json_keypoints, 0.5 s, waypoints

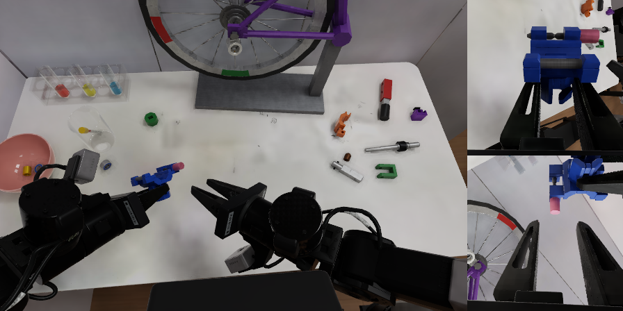R 238 31 247, 59 75 -29, -48 62 62, 32. L 248 117 223, 59 -60 -53, -16 -74 66, 30. Camera 87 -3 696, 42 -3 -91, -7 -100 0
{"right": {"points": [167.2, -59.5, 281.5, 250.8, 14.8, 230.6, 225.5, 47.1, 263.0]}, "left": {"points": [176.7, 189.6, 287.2, 244.0, 98.9, 239.6, 251.8, 135.6, 206.8]}}

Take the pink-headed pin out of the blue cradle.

{"right": {"points": [176.4, -48.2, 273.5, 259.8, 26.0, 222.3, 234.8, 58.1, 254.4]}, "left": {"points": [169.8, 197.6, 267.6, 239.0, 118.2, 209.2, 242.3, 133.1, 196.2]}}
